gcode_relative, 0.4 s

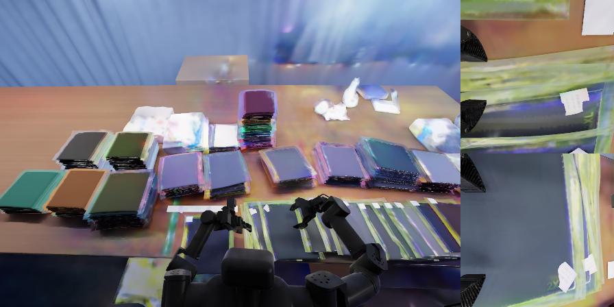R 462 -301 71, 0 51 -86, 100 3 2, 99. L 391 -14 63, 6 -44 -89, -1 -90 44, 50. Camera -78 28 1266, 67 4 -74, 3 -100 -3

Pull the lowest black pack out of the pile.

T1 G91 G1 X-6.5 Y5.6 Z-34.8 A-0.7 B0.7 C3.5 S105.1
T2 G91 G1 X-18.4 Y1.7 Z-30.8 A-0.3 B1.5 C2.3 S50.7
